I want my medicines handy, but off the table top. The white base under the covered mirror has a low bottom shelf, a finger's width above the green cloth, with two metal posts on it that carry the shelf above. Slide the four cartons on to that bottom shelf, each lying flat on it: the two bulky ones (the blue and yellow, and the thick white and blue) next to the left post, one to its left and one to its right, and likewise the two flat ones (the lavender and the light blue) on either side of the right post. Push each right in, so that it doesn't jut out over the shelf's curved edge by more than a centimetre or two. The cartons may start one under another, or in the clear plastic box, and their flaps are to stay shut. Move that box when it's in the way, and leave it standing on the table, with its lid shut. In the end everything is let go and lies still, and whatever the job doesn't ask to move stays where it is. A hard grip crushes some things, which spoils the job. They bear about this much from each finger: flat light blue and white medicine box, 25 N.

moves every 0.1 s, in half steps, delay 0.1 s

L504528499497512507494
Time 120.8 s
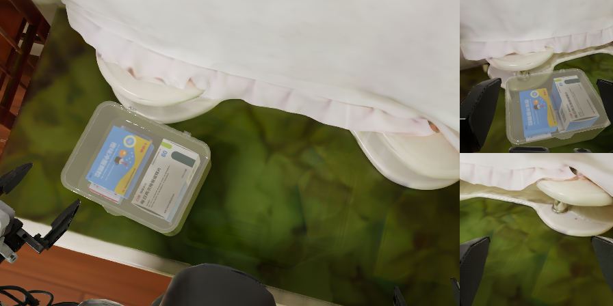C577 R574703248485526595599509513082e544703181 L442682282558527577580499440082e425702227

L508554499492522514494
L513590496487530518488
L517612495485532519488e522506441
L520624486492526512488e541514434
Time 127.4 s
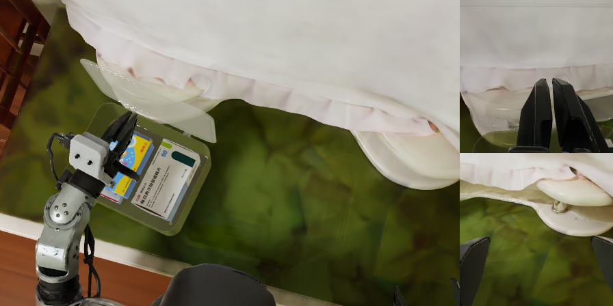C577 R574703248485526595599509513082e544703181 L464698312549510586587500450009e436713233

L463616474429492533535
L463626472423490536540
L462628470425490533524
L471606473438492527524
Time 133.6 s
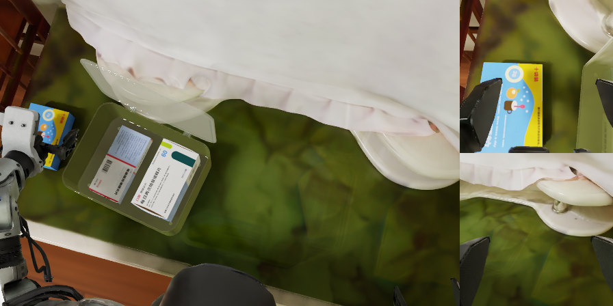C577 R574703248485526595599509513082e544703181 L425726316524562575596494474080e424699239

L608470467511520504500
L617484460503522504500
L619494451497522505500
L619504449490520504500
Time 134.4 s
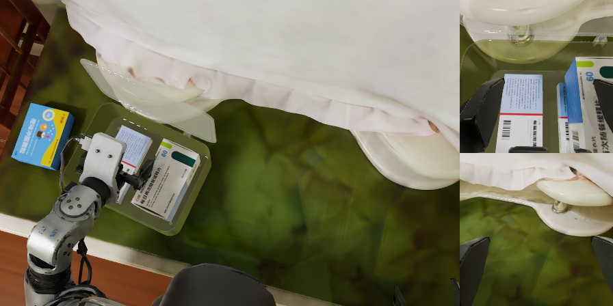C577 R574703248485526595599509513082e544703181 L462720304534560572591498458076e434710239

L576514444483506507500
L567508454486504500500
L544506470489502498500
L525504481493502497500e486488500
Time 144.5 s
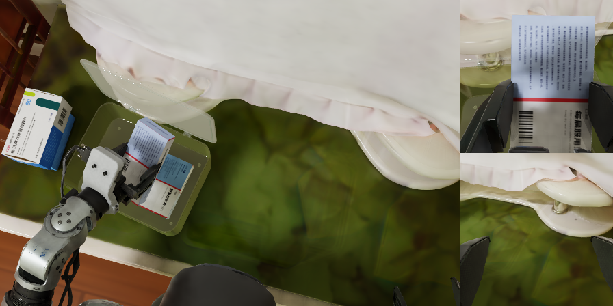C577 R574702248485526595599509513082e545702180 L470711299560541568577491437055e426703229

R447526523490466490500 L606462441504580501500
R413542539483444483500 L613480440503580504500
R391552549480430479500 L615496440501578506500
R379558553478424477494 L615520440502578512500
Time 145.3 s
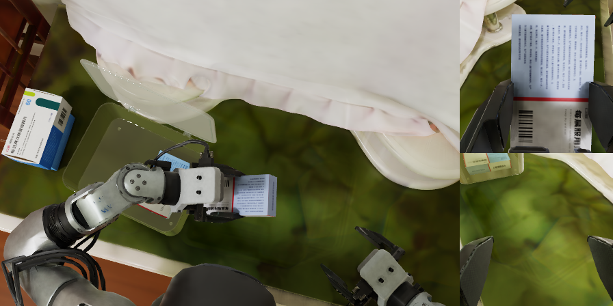C577 R543716263436550559567498574075e560701192 L510707279588548492489503401055e432695261

R439540521484464491500 L548636469504560548500
R469526507491480493500 L527612481509544539500
R488512502495492497500 L517586491509534529500
R498504500 L506548497507518515500
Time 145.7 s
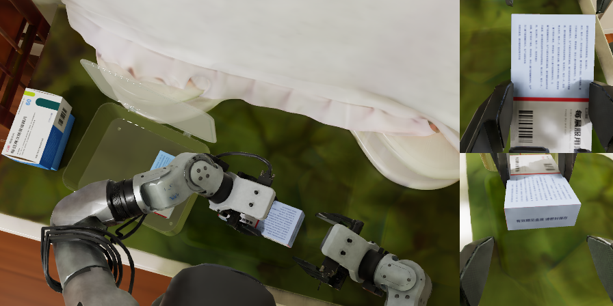C577 R533722267429558540550502586075e565701203 L519727273566566465456497410055e446697271

R501498504 L503518504505508505500
R501498504 L501502506
R501498506 L503496506
R501498504 L503496506
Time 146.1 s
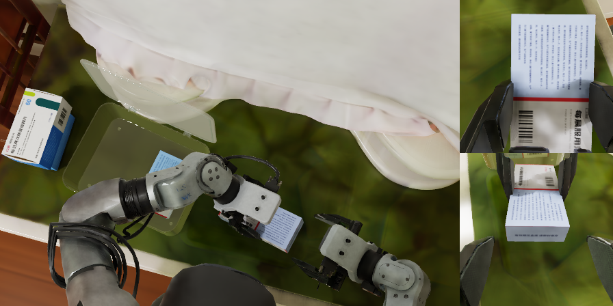C577 R532722267429558540550502587075e565701203 L519732273561570462451495413055e449697272

L505494505
L503494506
L503498504
hold
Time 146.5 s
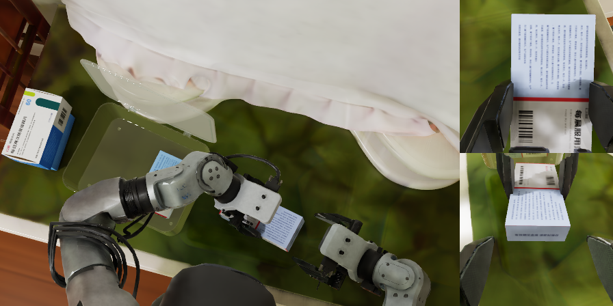C577 R533722267429558540550502587075e565701203 L520731273561570463451497413055e449697272

hold
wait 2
R490514504500500498500
R481530507498502498500
R471534511
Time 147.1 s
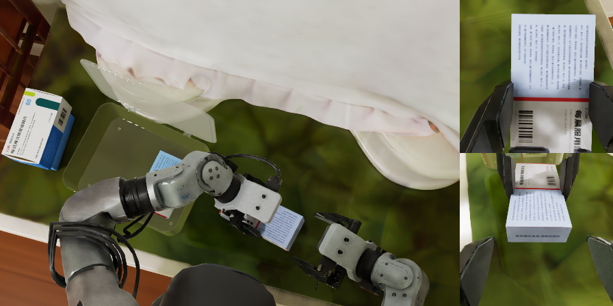C577 R532723267429558540550501587075e565701204 L520731273561570463451497413055e449697272

R470530513
R470526515
R472526513
R481518507496500499494
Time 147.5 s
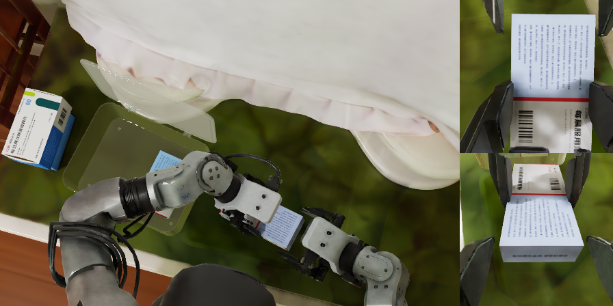C577 R526728270430559540551502586075e563704206 L520731273561570463451497413055e449697272

R492510501496500499494
R498504498498500498488
R500502498500500500488
R498502498500500500488 L500498500500500500527
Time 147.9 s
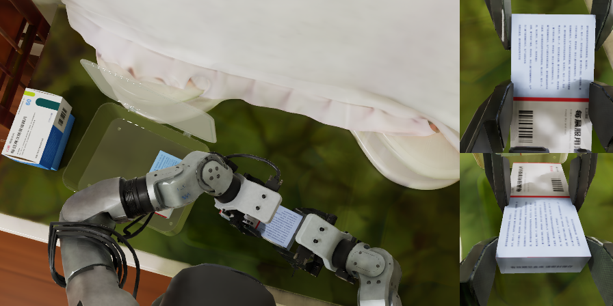C577 R525729271430559539551503586063e562705208 L520731273561570463451497413055e449697272

R498502498500500500488 L500498500500500500527
R500502498500500500488 L500498498500500500517
R500500498500500500489 L500500498
R500500500500498500494 L479478510
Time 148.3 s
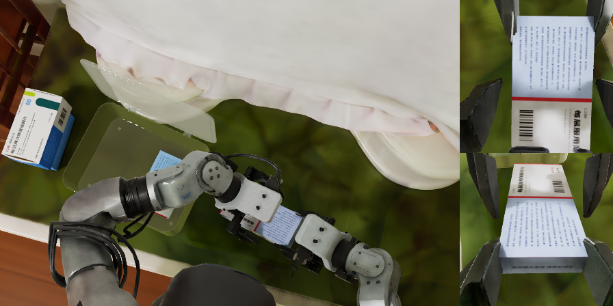C577 R525729271430560539551503586055e562705208 L520731273561570463451498413081e448696272

R500500500500500500494 L461458521
R500500500500500500494 L452454527500486498500
R500500500500500500504 L457460522497474496500
R531504503503520504500 L449474523497450494500
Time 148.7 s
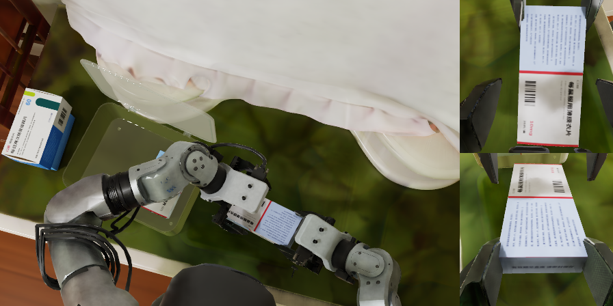C577 R525729271430559539551503586055e562705207 L513726277563571467455498411081e443693271

R560508506505538505500 L442480528499432494500
R602508513512564510500 L434482530501420494500
R625504517518578513500 L435478534503418493500
R643506518522586512500 L431476538505416495500e464526431
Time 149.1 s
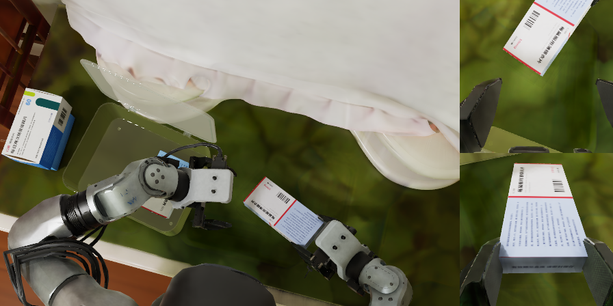C577 R536732271441556558572503570055e558706199 L502724282572569495496497400081e432693262

R651504519526586510500 L430476541505414495500e481540436
R653508516526584508500 L424478542506414497500
R656512512525584506500 L419482538504414499500
R648518511521582503500 L421486534502416500500
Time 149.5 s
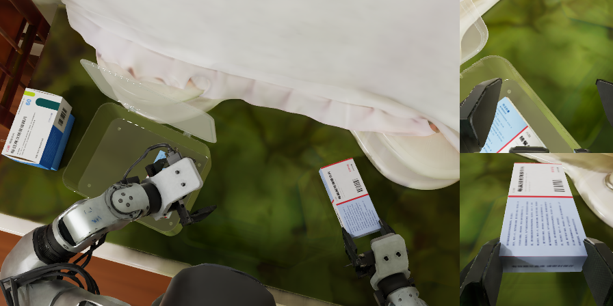C577 R562734274477542588597502525055e550709194 L490721290566566535548499412081e428699250

R638520513516578499500 L419492526500418498500e489508459
R608520514508560499500 L430508518494432501500e481494463
R581522510502546498500 L444520518492442501500
R543514503500526498500 L469556511485462505495
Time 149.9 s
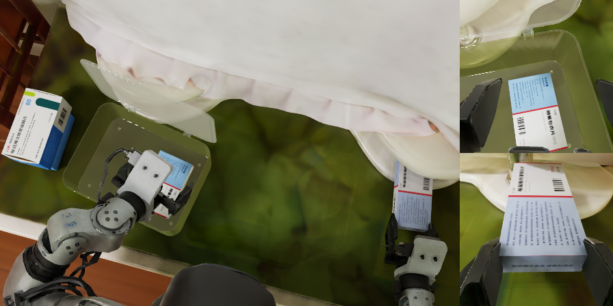C577 R584737277516534593598503482055e546713199 L477720296542566563583501444081e428703244

R518508499498512498500 L480596499473478511495
L485600496474490515500
L489586494478496514500
R498498502 L493554493487500508500
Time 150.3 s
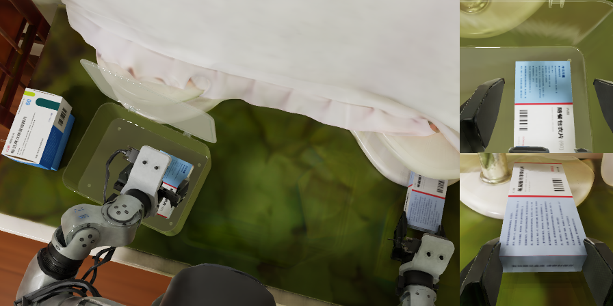C577 R588739277524535591596502473055e545714201 L474732297531574560590498456076e431707242

R498496502 L495530493493500505500
R498498502 L497514492
L497510492
L497508492
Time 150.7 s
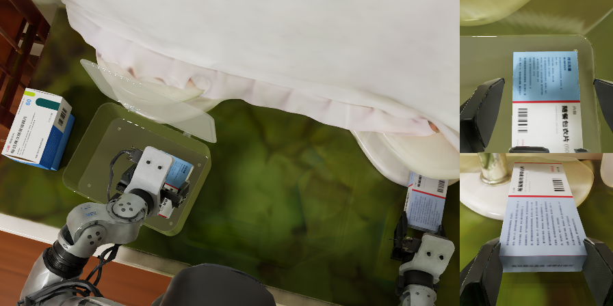C577 R588739277525534591596502473055e545714201 L474736297530576557590498456076e432708242

L497508492
L499508494
L499504496
hold
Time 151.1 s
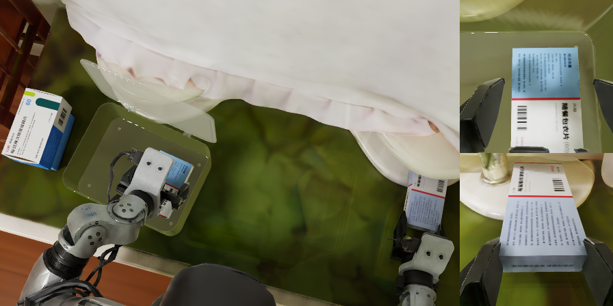C577 R588739277524534591596502473055e545714201 L474737296529577557590499456076e432708242

hold
hold
hold
R506502525499498496500 L498512498492498503500
R515504552501498494500 L498524498487496506500
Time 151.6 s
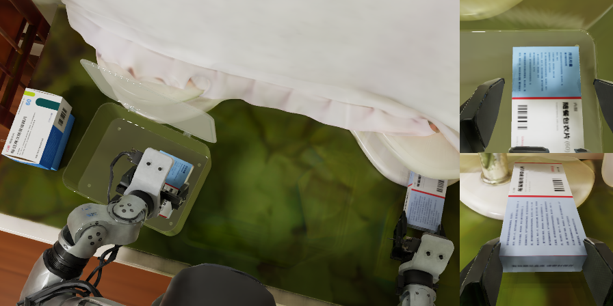C577 R588739278524534591596501474055e546713203 L473738297528578556590499457076e432708242

R520508572 L500534498483498507500
R523516573 L503536495483500505500
R518518560 L503536493485500505500
R514518544 L503534493487502504500
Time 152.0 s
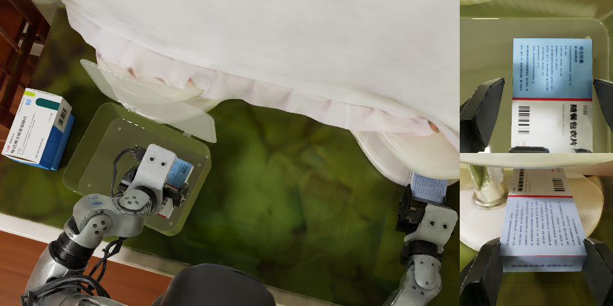C577 R591739291524532592597499475055e550713214 L473743297524583550591499458076e433708245

R510512537 L502520498492502503494
R511508539 L500508500498500502494
R506504525498500498523 L502502500500500502488
R502504510498500498523 L502500502500500500488e494494503
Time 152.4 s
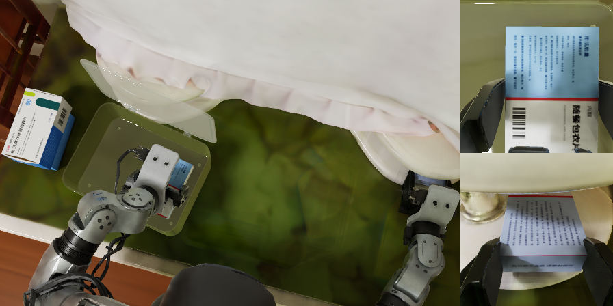C577 R594740298525533591597499474059e553711222 L473746296523586546591498458070e434709246

R498500502500500500514 L502500502500502500488e495494505
R498498502 L502500500500500500494
R494498487 L502474502507502495494
R489498471 L501446504517502491494
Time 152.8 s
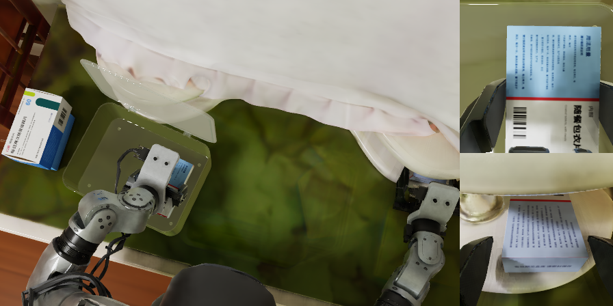C577 R594741298525534591596499474077e553711222 L473746296522586547591499458068e433708246

R485494458 L501416506524506486504
R484486454 L502400510528508483500
R472478434502496502500 L513386506529526481500
R461470415502492502500 L528380499531542478500
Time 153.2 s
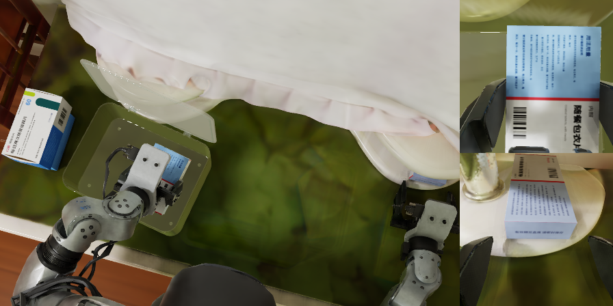C577 R592741289526535590596497474077e551713213 L472733297530577556589498454068e430705245

R434462432500472500505 L552394481523564482500
R414456458498452498505 L569412464515578481500
R388458477494432499500 L588438454512584486500e490460538
R375464479490424500500 L597458451508582488500e502464546
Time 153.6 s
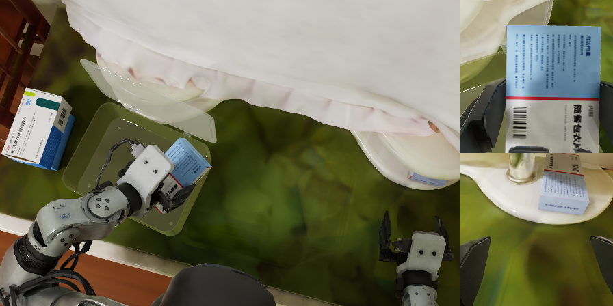C577 R581736277508537592600495493081e548712199 L483715293562564546563494423068e426699249

R367466480488420500500 L611482448510586496500
R366468476486418500500 L614500446510586500500
R365470472484418501500 L601542448506586511500
R367472470484420501500 L593572449501586516500
